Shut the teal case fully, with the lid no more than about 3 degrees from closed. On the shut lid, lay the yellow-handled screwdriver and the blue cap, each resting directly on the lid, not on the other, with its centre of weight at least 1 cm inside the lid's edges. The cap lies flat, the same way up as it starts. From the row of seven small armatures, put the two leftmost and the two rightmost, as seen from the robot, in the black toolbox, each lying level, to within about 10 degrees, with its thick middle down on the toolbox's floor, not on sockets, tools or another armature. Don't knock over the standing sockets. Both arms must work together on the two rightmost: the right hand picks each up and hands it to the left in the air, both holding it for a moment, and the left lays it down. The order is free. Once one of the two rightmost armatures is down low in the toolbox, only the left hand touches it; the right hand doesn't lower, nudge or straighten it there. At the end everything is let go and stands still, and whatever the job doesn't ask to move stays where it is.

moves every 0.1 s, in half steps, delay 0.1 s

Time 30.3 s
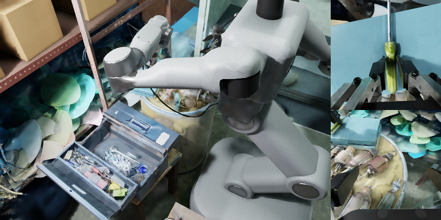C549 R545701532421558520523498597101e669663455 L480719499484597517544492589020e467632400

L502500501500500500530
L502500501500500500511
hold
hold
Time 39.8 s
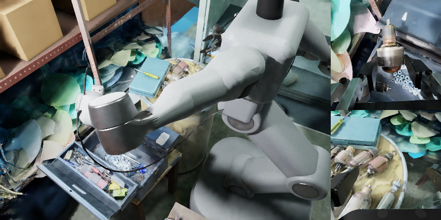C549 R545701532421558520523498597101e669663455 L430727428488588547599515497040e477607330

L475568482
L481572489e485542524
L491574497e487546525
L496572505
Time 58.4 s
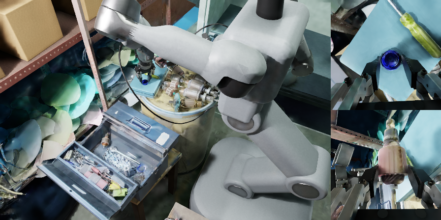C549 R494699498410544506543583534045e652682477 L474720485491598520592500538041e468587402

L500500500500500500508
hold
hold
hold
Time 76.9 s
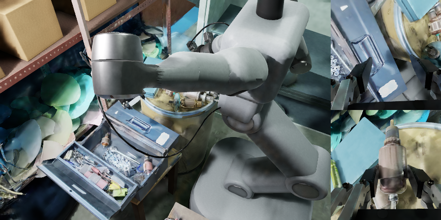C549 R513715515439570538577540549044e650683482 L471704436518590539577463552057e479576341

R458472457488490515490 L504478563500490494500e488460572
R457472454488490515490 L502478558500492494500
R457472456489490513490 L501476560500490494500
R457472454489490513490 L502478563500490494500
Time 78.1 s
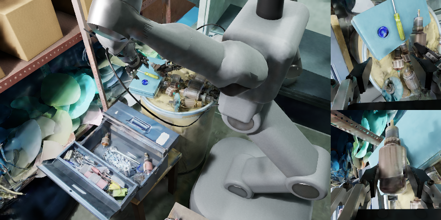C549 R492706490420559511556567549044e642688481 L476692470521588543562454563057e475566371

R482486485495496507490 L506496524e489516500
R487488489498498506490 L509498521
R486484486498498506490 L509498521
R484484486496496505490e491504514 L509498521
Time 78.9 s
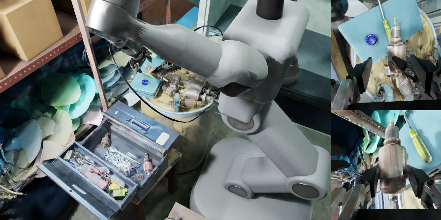C549 R488704485417556504550572548044e639689483 L479691478521588543563454563057e473569374

R490488492498498506490 L506500513
R490488492498498506490 L507500511e491516495
R495492496 L504500506e491516490
R498492499e498498510
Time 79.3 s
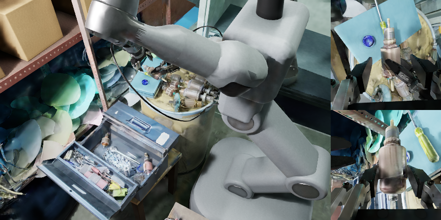C549 R486703483416554502549573548044e638690482 L480690481521588543562454563057e472571375

R498490499e498498510
R496490499
R496488499
R497490501
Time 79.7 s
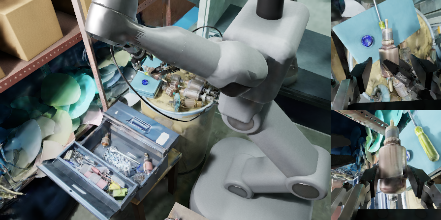C549 R486703483416554502549573548044e638690483 L480690481522588543562454563057e472572375

R497490501
R496490500
R496490500
R497490501
R497488501
R497488501
R497488501
R497488501 L508520507
R497488501 L514538514
R497490501 L519542511
R497494501 L512522509e482538496
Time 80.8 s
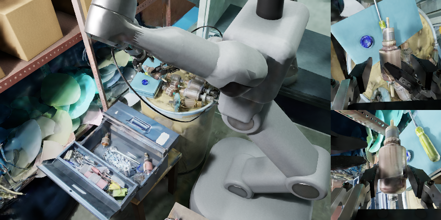C549 R486702483416554502548573548044e638690484 L482695482521588543562454563057e470574377

R497496501 L507516509e483542489
L508516514
L508520512
L505516508
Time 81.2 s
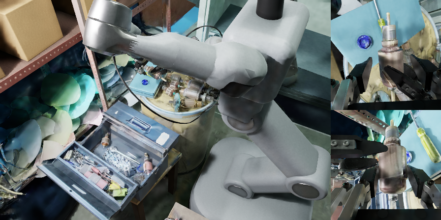C549 R486702483416554502548574548044e638690484 L483699484521588543562454563057e467581377

L505512508e489532494
L504510508e487536489
L507510509
L506510507
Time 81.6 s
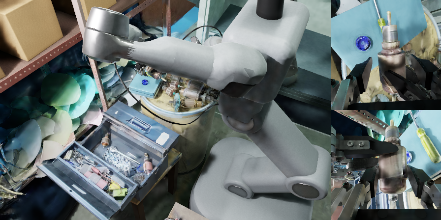C549 R486702483416554502548574548044e638690484 L484702485521588543562454563057e466586377

L502510505
L503506503e494520493
Le495518492
L503498503
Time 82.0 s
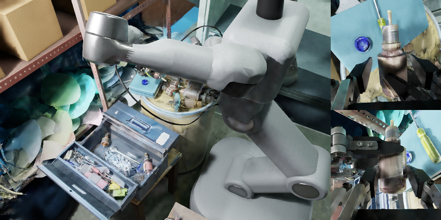C549 R486702483416554502548574548044e638690484 L484703486521588543562454563057e465588377

hold
hold
hold
L500500500500500500460
L500500500500500500460
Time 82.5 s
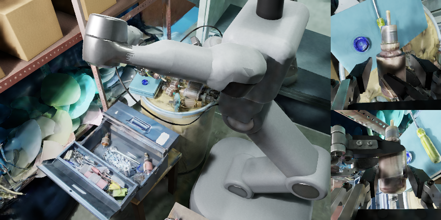C549 R486702483416554502548574548044e638690484 L484703486522588543562454563051e465589377

L500500500500500500460
L500500500500500500460
L500500500500500500460
L500500500500500500460
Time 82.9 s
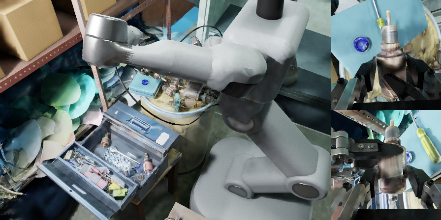C549 R486702483416554502548574548044e638690484 L484703486521588543562454563044e465589377

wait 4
R501500498500500500515
R501500498500500500515
R501500498500500500512
R502508501
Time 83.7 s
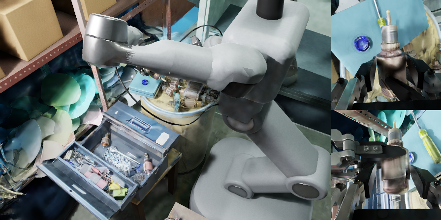C549 R485700483415553502547574548056e638690484 L484704486521588543562454563044e465589377

R502510501
R502510501
R503510499
R523498500 L492498493
R545486500 L484498486
R551480500 L465502468
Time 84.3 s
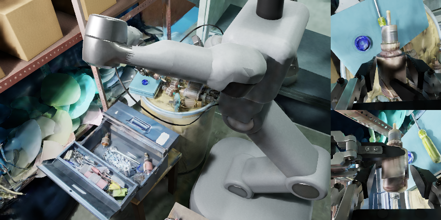C549 R488699483415552502547574548057e640689484 L484704485522588543563454563044e465589375

R548480498 L453504455499500502490e500518447
R545482500 L453506444498502506490e503516441
R545482500 L468508443499506508490
R528492500 L486508435497512509490
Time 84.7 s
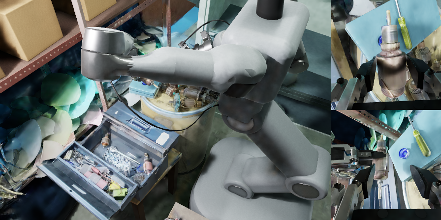C549 R497693483415553502547574548057e648684484 L475705475520589541565457562044e465591366

R511502498 L492508431496512511490
R504510500 L495508432495514513490
R504510500 L498508431495514513490
R504508500 L500508432496514511490e519470466
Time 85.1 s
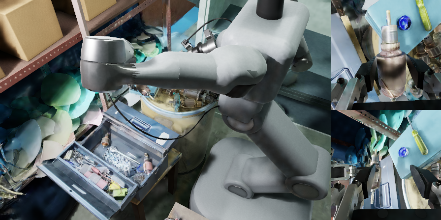C549 R499692482415552502547574548057e651682484 L472707461515592536575465556044e468590357

R504510501 L498508431496514511490e520466469
R504510501 L494508430494514515490
R504510501 L494508430495512513490
R504510500 L500510430496514511490
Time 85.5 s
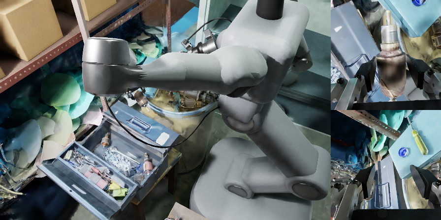C549 R499692482415552502547574548057e651682484 L471709447509594532584475549044e471585349

R504510500 L498510431495514513490e523468472
R502508501 L500508432495512513490e525460479
R502508501 L497508428493514512490
R502508501 L497510428493514512490
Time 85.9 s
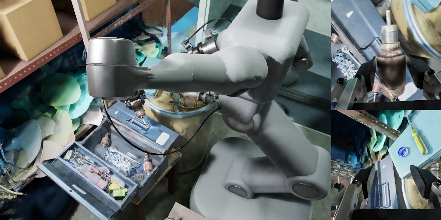C549 R499692482415553502547574548057e651681484 L470711433503596528591486540044e476581342

R502508501 L497510428495512513490
R502508501 L500508432496512511490e530472471
R502508501 L500510432496514511490e530464483
R502504501 L494514430495514513490
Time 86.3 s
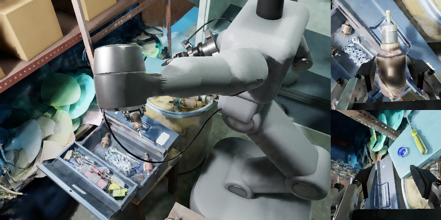C549 R499692483415553502547574548057e651681484 L469713421497597525594494532044e481580334

L499522429495510509490
L502532437495506507490e513486494
L499538444498504506490e505488504
L499548444497504503490
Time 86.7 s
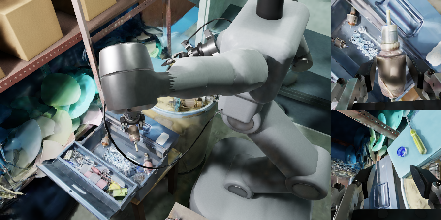C549 R499693483415553502548574548057e651681484 L467718406491597523597504523044e485577330

L499556451
L500562455
L503564458
L503566463
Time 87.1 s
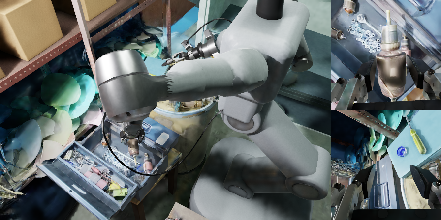C549 R499693483415553502548574548057e651681484 L466727399490597522598505522044e484580330

L502568467e492556482
L503568474e491560484
L504568478
L505570481
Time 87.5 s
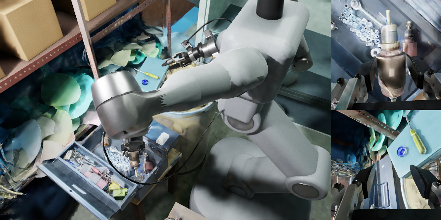C549 R499693483415553502548574548057e651681484 L466741392490597522597505522044e481590328

L506572479
L508572479
L507572481e482554515
L505544487e492536504
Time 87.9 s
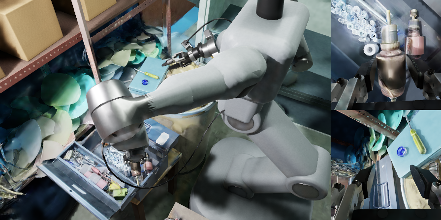C549 R499693483415553502548574548057e651681484 L467756389490597522597505522044e476601333

L503538492
L499542497
L503544492
L503526492
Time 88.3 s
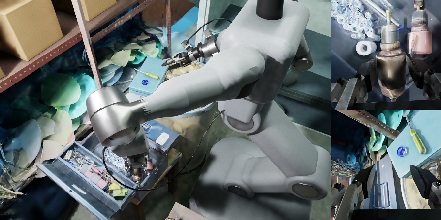C549 R499693483415553502548574548057e651681484 L467765388490597522597505522044e473608335

L501522496
L498522499
L501522496e499522502
L501520496e501518498
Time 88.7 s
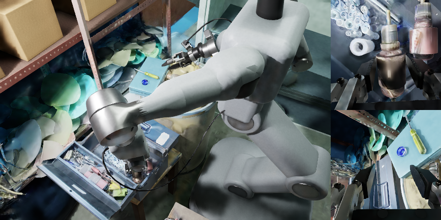C549 R499693483415553502548574548057e651681484 L467769387490597522597505522044e472611338

L501516496
L501514498
L500512500
L501512498
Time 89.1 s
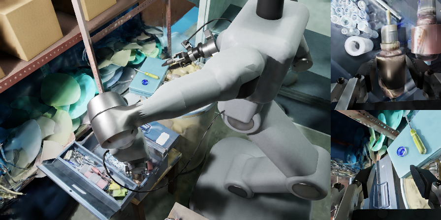C549 R499693483415553502548574548057e651681484 L467772387490597522597505522044e472614338

L501512498
L501508498
hold
hold
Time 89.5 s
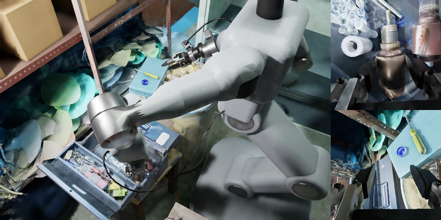C549 R499693483415553502548574548057e651681484 L467774387490597522597505522044e471615339

hold
L501502498499500502514
L501500498499500502508
L503500499500500500506
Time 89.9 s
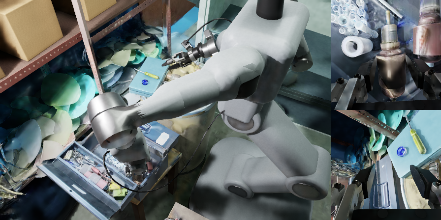C549 R499693483415553502548574548057e651681484 L467774387490597522597506522047e471616339

L504500500
hold
L503500497
L504464500
L502428501
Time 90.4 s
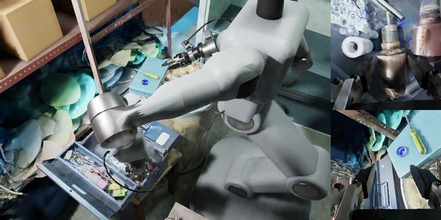C549 R499693483415553502548574548057e651681484 L467773387490597521597505522051e472614338

L500408511
L499404515e552448428
L498400523e561458422
L495394532
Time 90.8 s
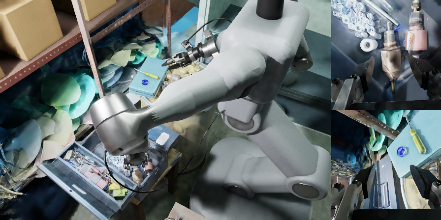C549 R499693483415553502548574548057e651681484 L467756387490597520597505522051e480604327

L489392536506496502500
L485394535506490502500
L477406532510480502500
L473414533512470502500
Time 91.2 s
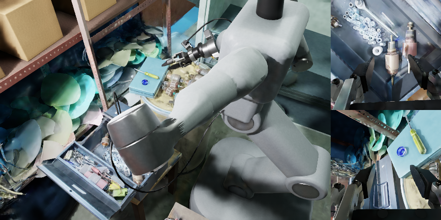C549 R499693483415553502548574548057e651681484 L465735393489597522596505528051e492600314

L475432523513466500500e555524456
L474440524514468503500e550534463
L473446516510468502500
L476446523513468500500
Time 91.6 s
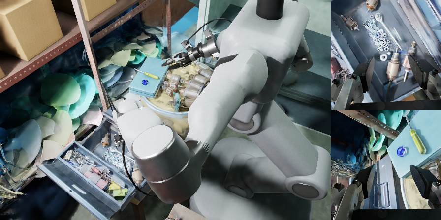C549 R499693483415553502548574548057e651681484 L460722396482595526586502551051e503604305

L482466513508484503500e492458510
L497490503e490468509
L505502498
L506502500
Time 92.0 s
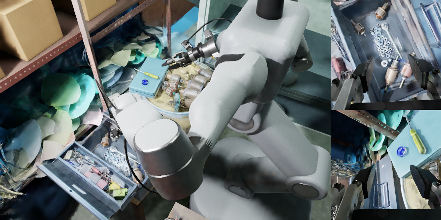C549 R499693483415553502548574548057e651681484 L457716399478593528580501560051e504600305

L504500500
L504500500
hold
hold
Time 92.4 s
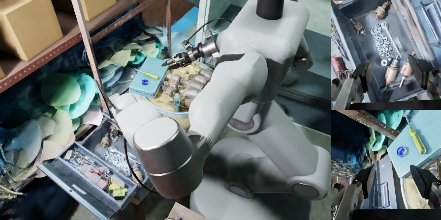C549 R499693483415553502548574548057e651681484 L457717398478594528580501560051e504599305

L504500501
L504500501
hold
hold
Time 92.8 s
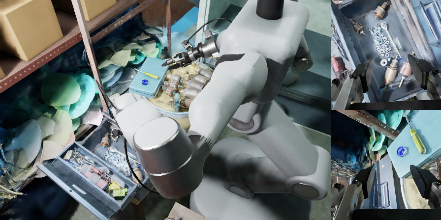C549 R499693483415553502548574548057e651681484 L457717398479594528580501560051e504599305

hold
hold
hold
hold
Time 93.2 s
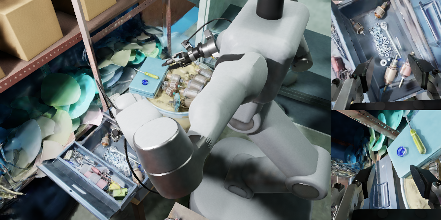C549 R499693483415553502548574548057e651681484 L457717398479594528580500560051e504599305

hold
hold
hold
hold
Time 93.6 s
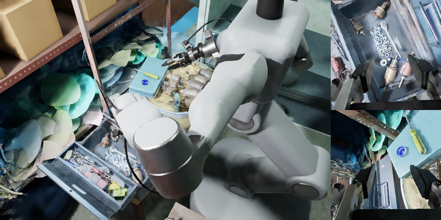C549 R499693483415553502548574548057e651681484 L458717398479594528580500560051e504599305

done
